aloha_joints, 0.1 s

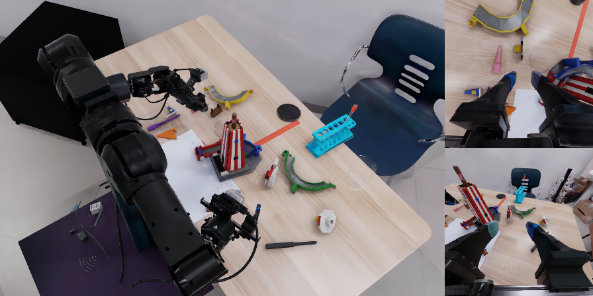R joints -2 83 -73 106 68 -19 54, 225 -228 201, 92 30 -26, 31 -95 1, 52. L joints -11 -23 14 74 -43 14 47, 349 182 68, 51 -15 -85, 17 -95 27, 27. Camera -98 -572 1094, 33 47 -82, 83 -56 1
[-0.201, -0.397, 0.252, 1.286, -0.753, 0.239, 0.816, 0.29, -0.035, 1.447, -1.276, 1.853, 1.185, -0.333, 0.935, 0.56]

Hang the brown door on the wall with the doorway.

[-0.210, -0.391, 0.240, 1.245, -0.769, 0.216, 0.788, 0.28, -0.035, 1.447, -1.276, 1.853, 1.185, -0.333, 0.935, 0.55]
